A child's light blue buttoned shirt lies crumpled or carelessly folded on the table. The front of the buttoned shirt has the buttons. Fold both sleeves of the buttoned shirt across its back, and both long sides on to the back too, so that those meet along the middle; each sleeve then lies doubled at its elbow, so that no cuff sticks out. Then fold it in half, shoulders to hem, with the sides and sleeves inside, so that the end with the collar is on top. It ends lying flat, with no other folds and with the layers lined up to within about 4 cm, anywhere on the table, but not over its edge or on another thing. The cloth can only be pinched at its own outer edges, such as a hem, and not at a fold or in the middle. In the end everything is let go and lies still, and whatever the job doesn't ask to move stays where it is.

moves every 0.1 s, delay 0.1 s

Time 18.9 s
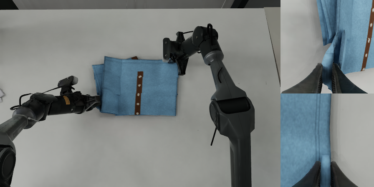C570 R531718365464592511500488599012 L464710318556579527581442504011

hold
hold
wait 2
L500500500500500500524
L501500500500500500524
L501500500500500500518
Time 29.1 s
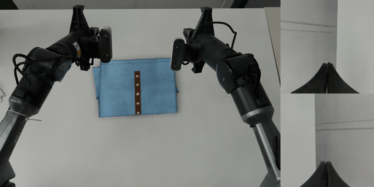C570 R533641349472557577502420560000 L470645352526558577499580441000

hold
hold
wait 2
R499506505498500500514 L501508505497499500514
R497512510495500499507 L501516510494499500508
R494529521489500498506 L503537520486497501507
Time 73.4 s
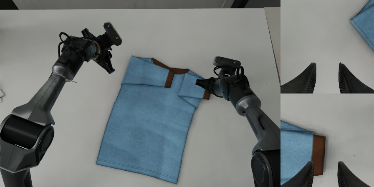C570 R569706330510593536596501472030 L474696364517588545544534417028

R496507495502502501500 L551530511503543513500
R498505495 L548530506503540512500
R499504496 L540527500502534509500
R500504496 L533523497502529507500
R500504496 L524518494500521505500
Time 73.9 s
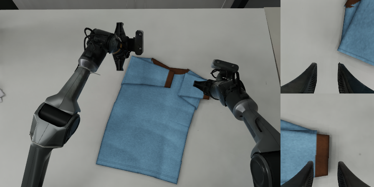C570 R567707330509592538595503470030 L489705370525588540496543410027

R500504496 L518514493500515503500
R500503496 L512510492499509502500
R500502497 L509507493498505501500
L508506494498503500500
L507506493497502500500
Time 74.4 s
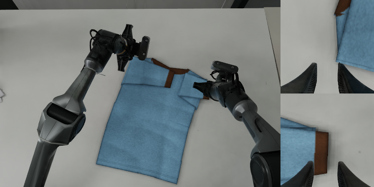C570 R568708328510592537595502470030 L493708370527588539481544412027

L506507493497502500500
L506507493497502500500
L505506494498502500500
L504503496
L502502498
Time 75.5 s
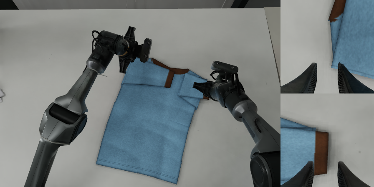C570 R567708329510592538595503469030 L496711368529589534476542412027

R498531500499503500500 L504524504502506499494
R500527499 L502518506502502499500
R501521499499501499500 L500513506
R501513500 L499506505
R500508500 L499503504
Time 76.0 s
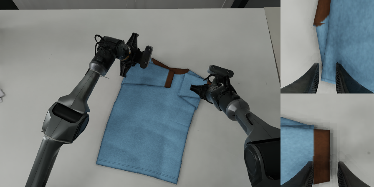C570 R567716329511592538594502467030 L497719368532589533471542414021

R500506499499500499470 L498503503500499500479
R500505499499500500470 L498503502500499500479
R501505498498500500485 L498503502500499500492
R501505498498500500489 L498500502
R501504498498501500489 L498499502
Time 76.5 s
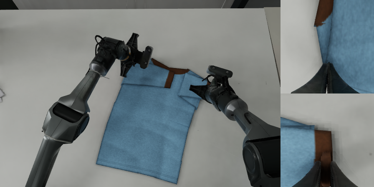C570 R567717329511592538594502467012 L497719368532589533471542414000

R501502499499501500489 L498499502
L498500502
L498499502
L498499502
L498500502
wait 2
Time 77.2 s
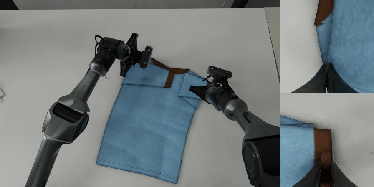C570 R567718329512592537594502467012 L497719368532589533472542414000

hold
hold
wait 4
R499494500500499501490 L499492497499501500514
R497487500 L498484495499501500507
R495471500499499498490 L487469497499496499505
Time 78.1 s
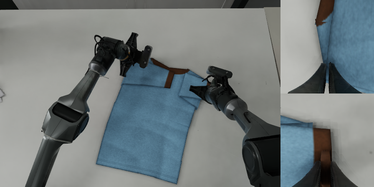C570 R567717328511593536594502466012 L496718369532589534472543414008

R493456502498499494490 L477457499499490498500
R483448505496498487490 L458459503497478496505
R474448506494497481490 L441467507496469494500
R466455508493498478490 L431474505496464494506
R464462509494499478490 L428476504497462493500
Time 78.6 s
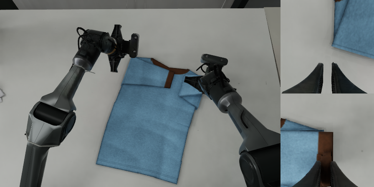C570 R559699332526591532594485469012 L479706369525589538502538408012

R462475509496499484490 L430475498499462492506
R461482509500498490490 L433473493500463492500
R462490510503498496490 L434474487501464492506
R462496510505498499490 L434476482502464491500
R464502510505499500490 L436479476503464491506
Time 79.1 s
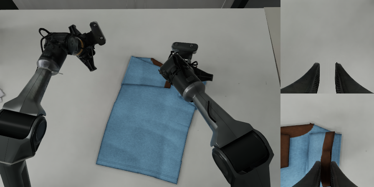C570 R541692337536588532592473472012 L450697364512589545554532422022

R466507510505499501490 L437481472503464490505
R472509509503499501490 L441484467503465490506
R477509507 L442486463504465490500
R485506506 L446489458505465490500
R490505503 L448491454505465490500
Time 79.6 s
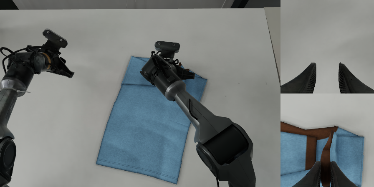C570 R531696341534587535593475472012 L428693350500587549587524457029

R495502501501500500524 L455494454506468490500
R497500500501500500524 L460496455506470491500
R498499500501500499518 L469497462506476493500
R498499500 L476498468505480494500
R498491499502498500500 L485497479504487496500
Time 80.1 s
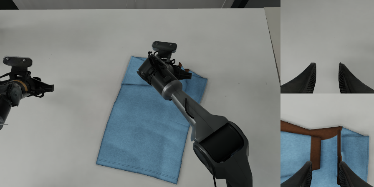C570 R529697341534587535593475472034 L411692330489585551599512501029

R498482498503497501500 L490497486504492498500
R484480495503497505500 L495496495503496500500
R470481493503497509500 L497496499
R452498491501499511500 L499496502
R438513490500500513500 L499496502
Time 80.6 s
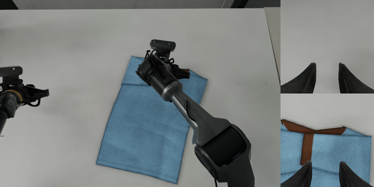C570 R522692340527589538595483473034 L408693325486585552599508513029

R432525487498502513495 L500495502
R432532484496502512495 L500496502
R437532481496503511500 L500496502
R442528481496503511500 L500497502
R453523482497503509500 L501498501
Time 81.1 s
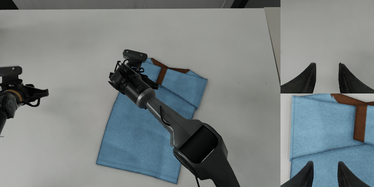C570 R495705334514593534595497470030 L407692325486584552599509512029

R461519484497502508500 L501498501
R473512489498501505500
R481507493499501504500
R489502496
R494500498
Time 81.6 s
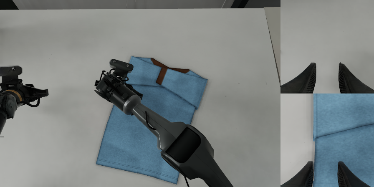C570 R485711329508595530595502468030 L407692325485584552599510512029

R496499499
R497499499
R497499499
R497499499
R497499499
R498499499
hold
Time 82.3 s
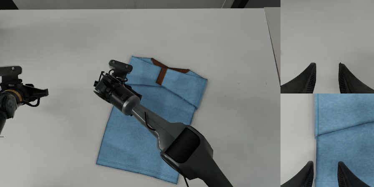C570 R485711329508595530595502468030 L407692325485584553599510512029

hold
hold
R496506505
R492513509500501501500
R493522509500502500500
R497529506499502498500
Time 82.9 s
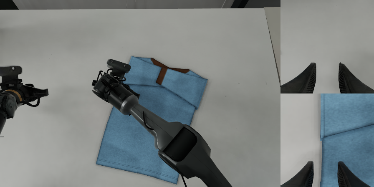C570 R482713331507595531594504467030 L407692325485584553599510512029

R500526503499502497500
R501519501499500497500
R501509501
R501502502
R501501502501500498470
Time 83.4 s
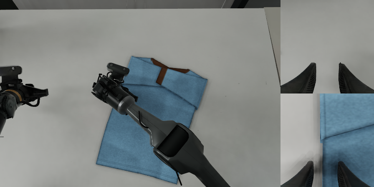C570 R482721331509595529594501466030 L407692325485584553599510512029

R502501501501500498470
R502501501501500498484
R502501501501499499489
R502502501500500499489
R502502500500500499489
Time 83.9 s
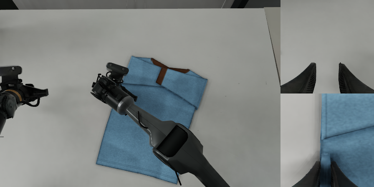C570 R481721332509595530594501466012 L407692325485584553599510512029

R503501500
hold
hold
hold
R498499498499495499490
R496497497499490499490
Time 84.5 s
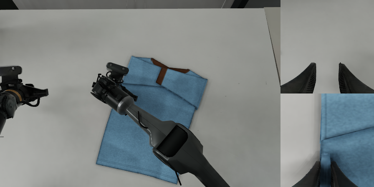C570 R482721332510595530594501466012 L407692325485584553599510512029

R487495493499484499490
R479493489499479500490
R473493484499479501490
R468493481500480502490
R465493481500483503490
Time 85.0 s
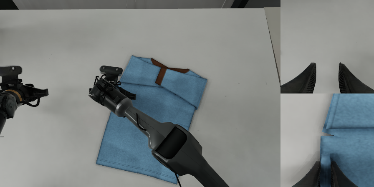C570 R477721328507595530599497488012 L407692325485584553599510512029

R464493482501485504490
R466493485501490505490
R469495486500494505490
R475497489500497505490
R482497491499499503490
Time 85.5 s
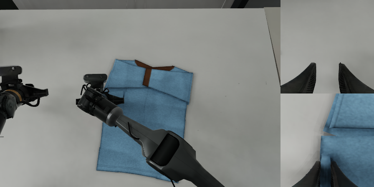C570 R466720322499595531600500502012 L407692325485584553599510512029

R489497494
R493496496
R495496497
R495496497
R495496497
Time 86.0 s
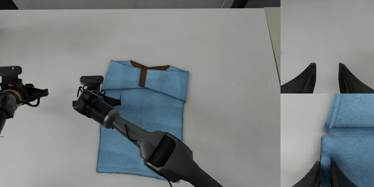C570 R464720321499595531600500502012 L407692325485584553599510512029

R495496498
R496497499
R498498499
hold
hold
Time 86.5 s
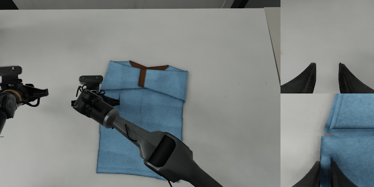C570 R463719321498595530600502501012 L407692325485584553599510512029

hold
R497500499500500501490
R494501498500499502490
R485495496501501505490
R477489493501503509490
R485472495501506510490
R498458497501509510490
R512447499501507509490
